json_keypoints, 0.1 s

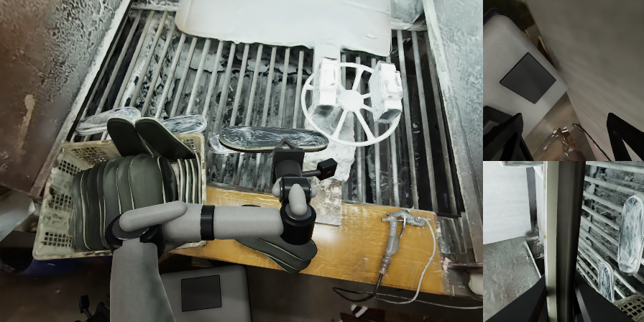R 497 -378 316, 88 -11 -46, -46 6 -89, 18. L 146 233 -183, 42 -41 -81, 66 -47 58, 74. Base. Camera 220 -254 939, 37 -2 -93, -11 -99 -2
{"right": {"points": [391.3, -364.3, 371.5, 505.4, -379.1, 332.6, 488.2, -377.0, 299.3]}, "left": {"points": [96.1, 283.0, -85.6, 177.5, 211.1, -155.2, 114.8, 255.5, -210.2]}, "base": [0.0, 0.0, 0.000]}

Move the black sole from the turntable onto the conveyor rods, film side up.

{"right": {"points": [404.8, -357.5, 329.7, 509.3, -369.4, 271.0, 498.2, -368.1, 254.4]}, "left": {"points": [96.3, 282.8, -85.5, 177.5, 211.1, -155.3, 115.2, 255.2, -210.0]}}
